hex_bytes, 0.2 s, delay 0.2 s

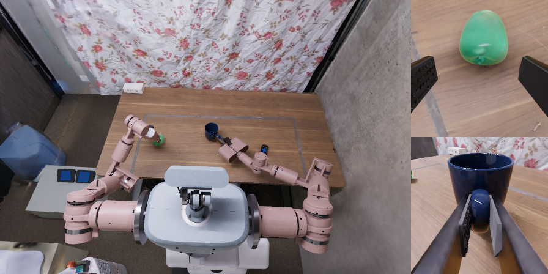R 93 1159 745, -60 26 76, 79 0 62, 16. L -306 1153 728, 11 95 29, 94 0 -34, 81. Camera 1248, 1 84 54, 100 -1 0

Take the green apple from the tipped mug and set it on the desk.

7C87F580D7FF8067F993B800800800800800800000
